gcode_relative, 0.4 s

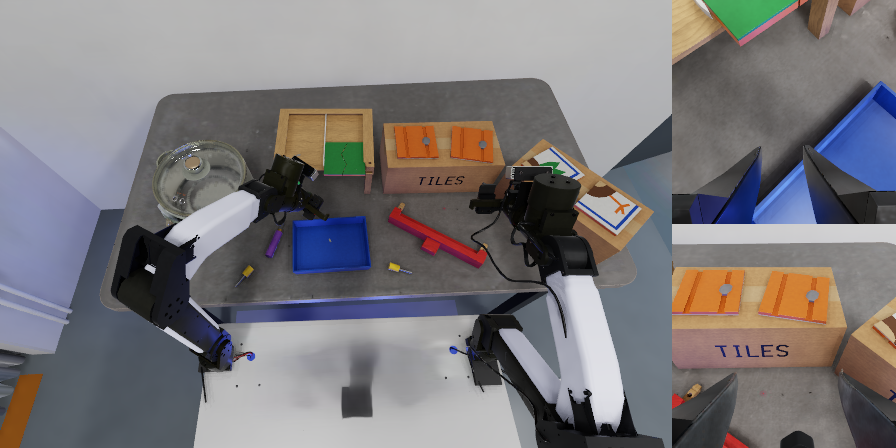R 277 -316 260, 85 -4 -53, -5 -100 0, 61. L 354 80 112, 45 -38 -81, -66 -75 -1, 26. Camera -117 22 862, 47 0 -88, -3 -100 -2

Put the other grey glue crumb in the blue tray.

T1 G91 G1 X0.0 Y0.0 Z0.0 A0.0 B0.0 C0.0 S61.8
T2 G91 G1 X72.5 Y20.3 Z45.5 A-1.8 B-4.6 C29.5 S25.6
